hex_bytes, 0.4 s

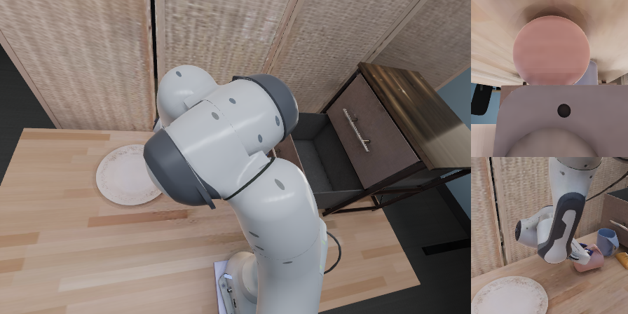R 156 707 450, 88 46 -6, 6 1 100, 29. Camera 804, 22 82 54, 97 -26 0

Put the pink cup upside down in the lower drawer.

8017FD7FA7FF48F80EA74
